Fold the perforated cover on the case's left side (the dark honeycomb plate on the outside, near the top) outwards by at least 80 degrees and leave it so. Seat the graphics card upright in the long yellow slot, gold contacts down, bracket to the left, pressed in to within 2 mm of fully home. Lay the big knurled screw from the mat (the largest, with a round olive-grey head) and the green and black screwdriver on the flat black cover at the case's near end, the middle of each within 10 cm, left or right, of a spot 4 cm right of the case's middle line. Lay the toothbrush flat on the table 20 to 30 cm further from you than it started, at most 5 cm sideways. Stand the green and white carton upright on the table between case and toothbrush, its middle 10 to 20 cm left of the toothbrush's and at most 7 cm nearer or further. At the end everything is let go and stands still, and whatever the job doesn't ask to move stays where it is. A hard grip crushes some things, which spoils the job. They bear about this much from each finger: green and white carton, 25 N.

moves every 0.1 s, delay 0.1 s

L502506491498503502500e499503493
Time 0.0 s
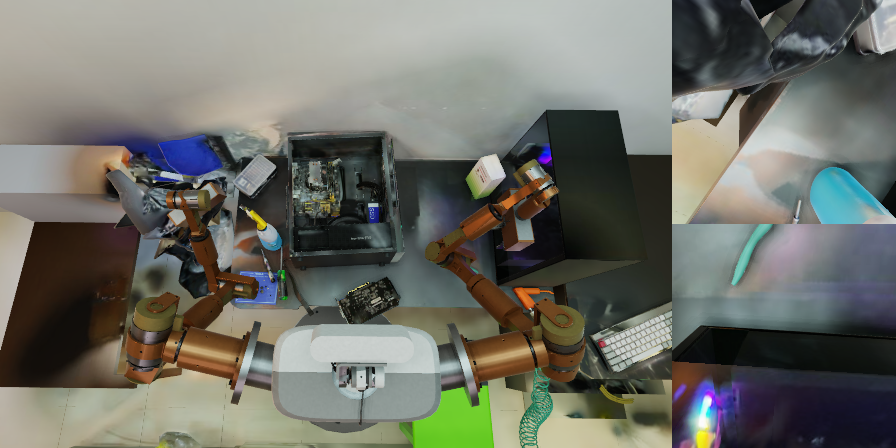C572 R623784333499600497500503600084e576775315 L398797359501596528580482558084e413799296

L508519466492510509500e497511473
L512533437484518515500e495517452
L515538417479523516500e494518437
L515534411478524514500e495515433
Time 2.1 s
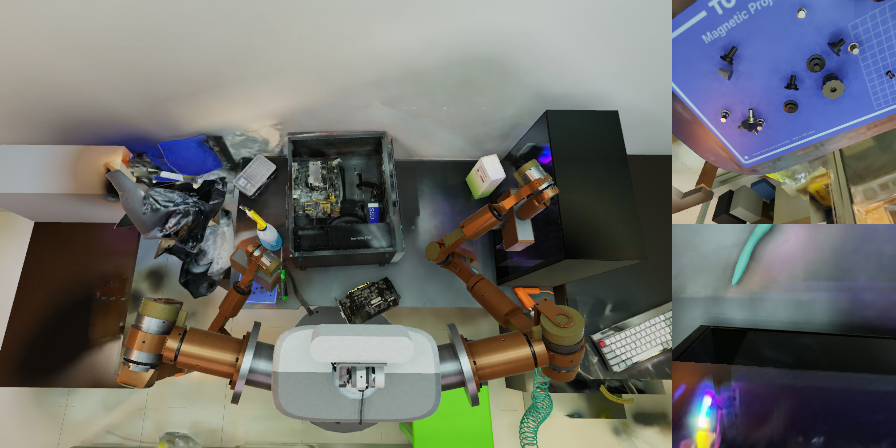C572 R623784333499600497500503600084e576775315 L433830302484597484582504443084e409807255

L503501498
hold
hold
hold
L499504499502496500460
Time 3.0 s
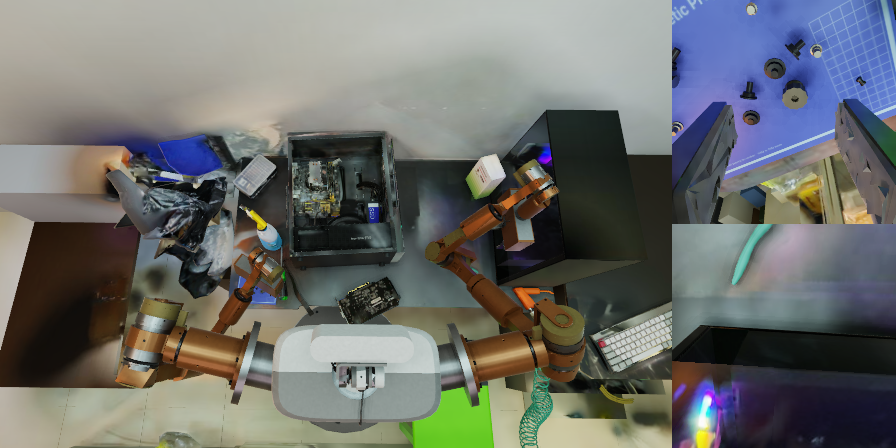C572 R623784333499600497500503600084e576775315 L435834299488598486587503450029e407807249

L498508497504491499500
L499508497503490499500
L499508497503490499500
L499505498502494499500e483499499
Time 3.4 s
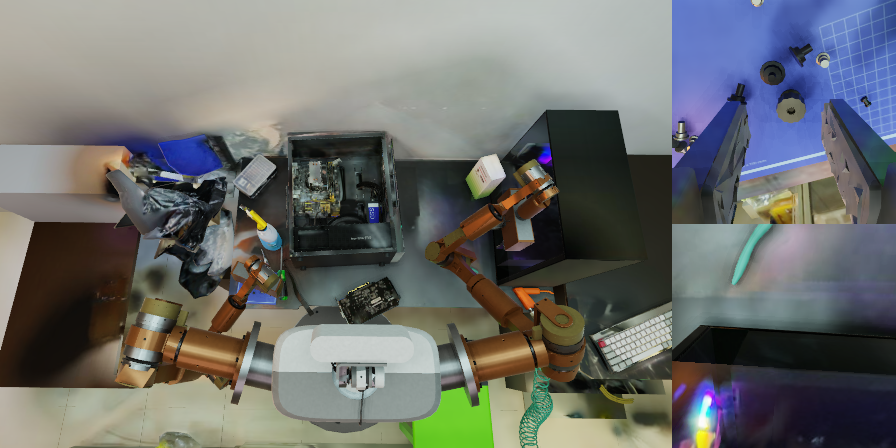C572 R623784333499600497500503600084e576775315 L434838298491599490593504464023e401806244

L499505498501497500500e478499506
L498506499
L499506499500499500500
L500505499
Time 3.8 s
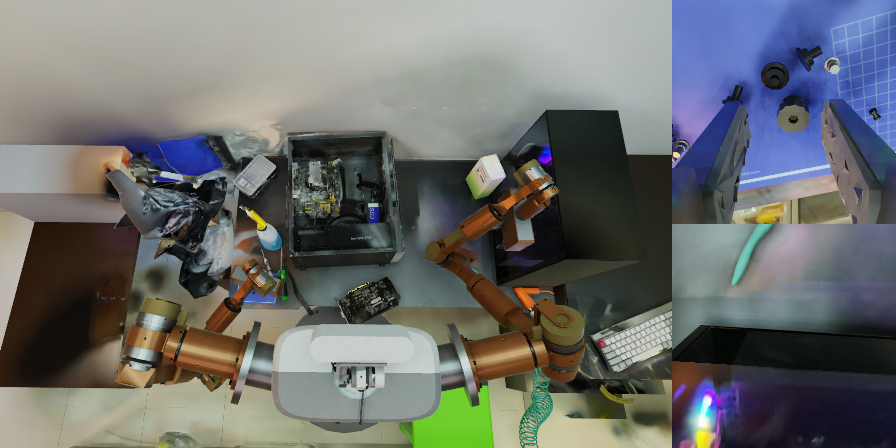C572 R623784333499600497500503600084e576775315 L434840298492599491595504469023e395806244

L499505500e486499505
L499505500e483499507
L499505500
L499503500
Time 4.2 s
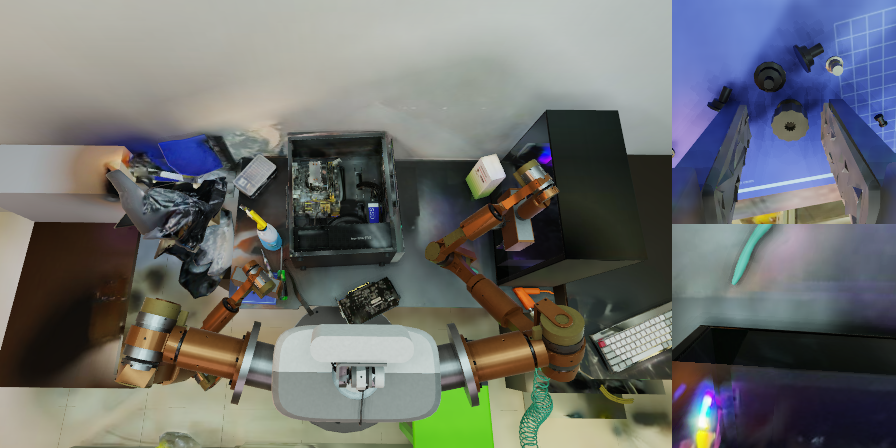C572 R623784333499600497500503600084e576775315 L434842297493599491595504470023e392806245

L500501500501500500485
L501501501501500500485
L502501500e496500503
Le496500503
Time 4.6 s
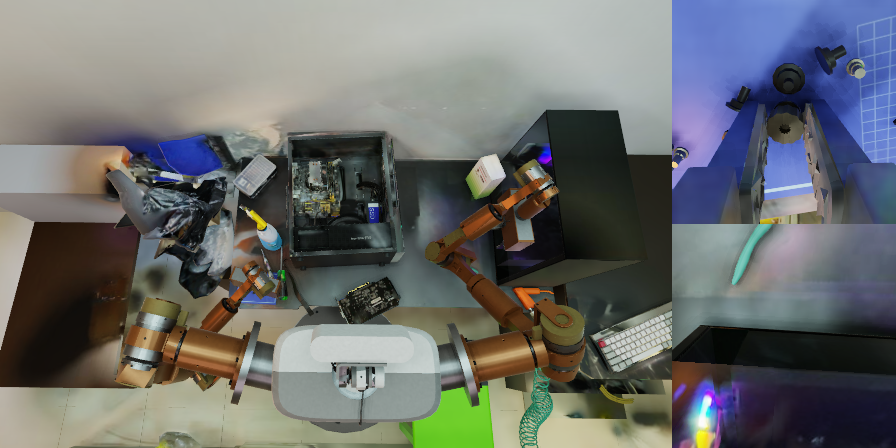C572 R623784333499600497500503600084e576775315 L433842298491599492595506471011e391805245

hold
L502500501
L502496501
L503493501
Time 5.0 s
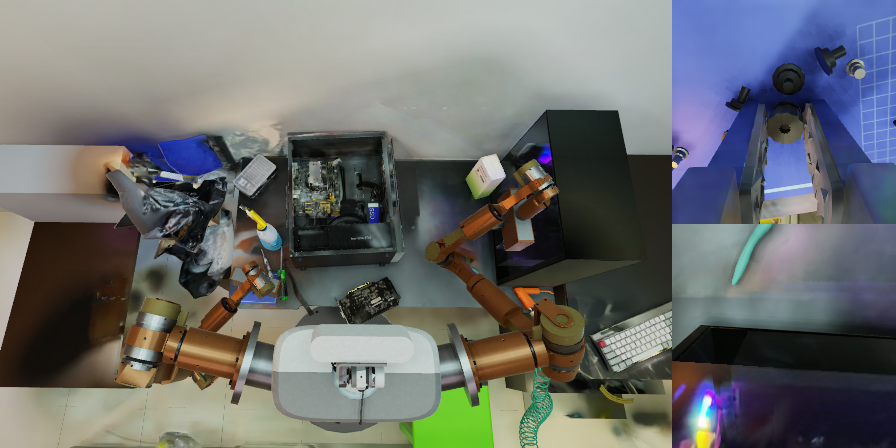C572 R623784333499600497500503600084e576775315 L433842298491599492595506471011e390805245

L502491501
L501491502
L501495501e497500509
L501498500e495500506
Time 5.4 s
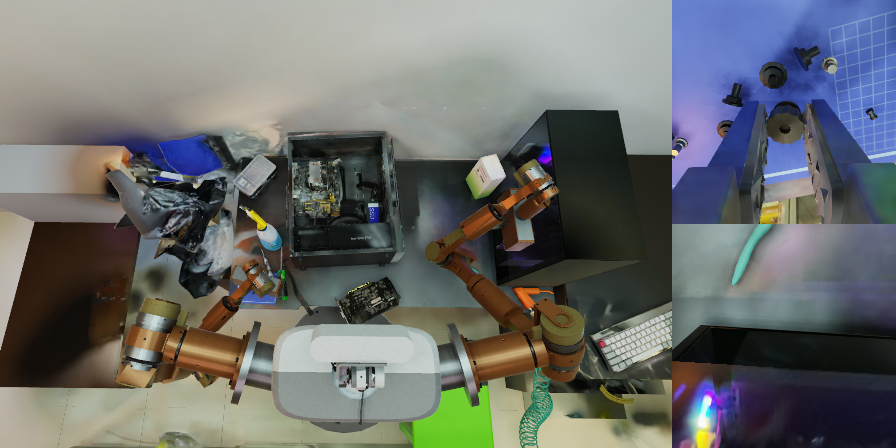C572 R623784333499600497500503600084e576775315 L435839298493599492595504470011e392806247

hold
hold
hold
L502498502499501498500e502501503
L508491505496505494500e508502510
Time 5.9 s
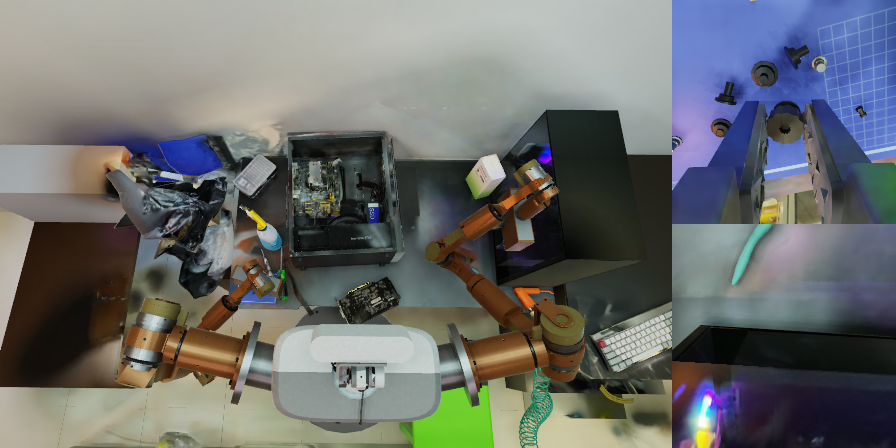C572 R623784333499600497500503600084e576775315 L435839298493599492595504469011e391806248

L515481509494511490500e517503520
L522471512494516485500e524503527
L527463514495521480500e529502531
L529456513496526476500e533500535
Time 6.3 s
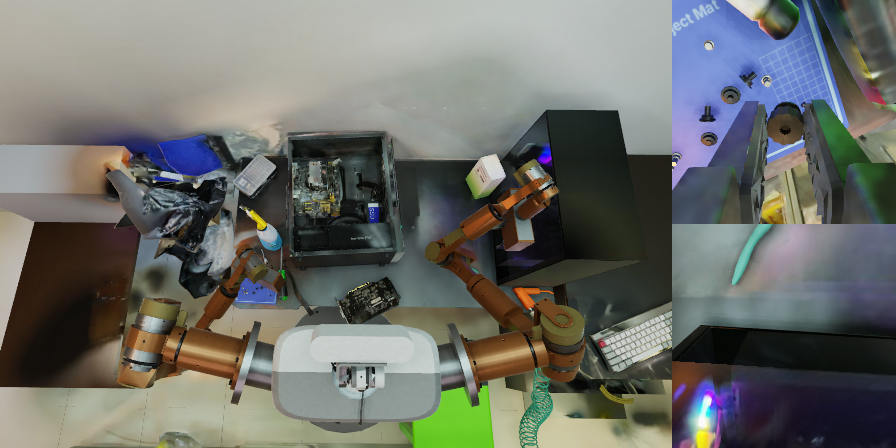C572 R623784333499600497500503600084e576775315 L442829302509598482586484452011e399807257

L528451511498529474500e535498536
L525451508501529474500e534495534
L519455506505528475500e532494529
L515461503506525478500e528493525
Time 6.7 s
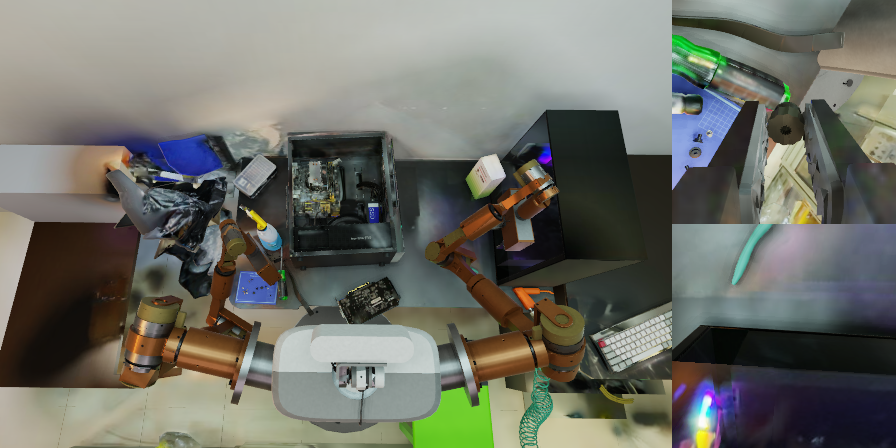C572 R623784333499600497500503600084e576775315 L452812305532590471552458426011e411806270

L510471501505519484500e522494519
L505483501504512491500e513496512
L502493501502504497500e505498505
hold
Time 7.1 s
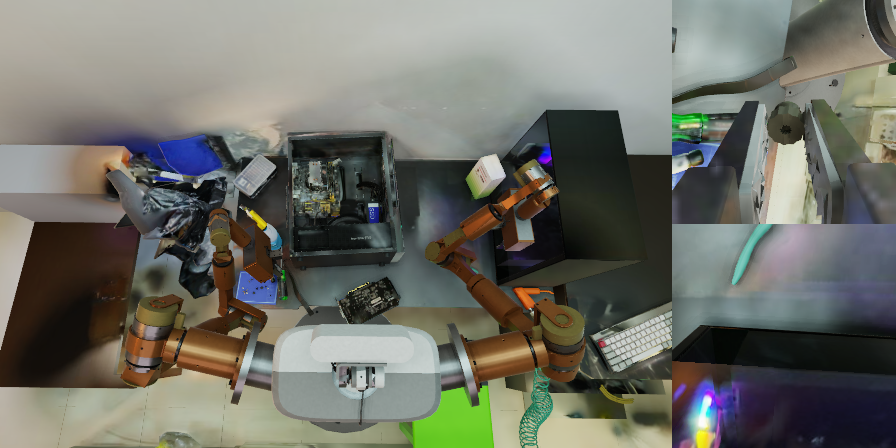C572 R623784333499600497500503600084e576775315 L456799306545583466517455412011e421804278

hold
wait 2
L505499502500501500500e501499503
L516495507501504500500e504496512
L531490513502507500500e508491524
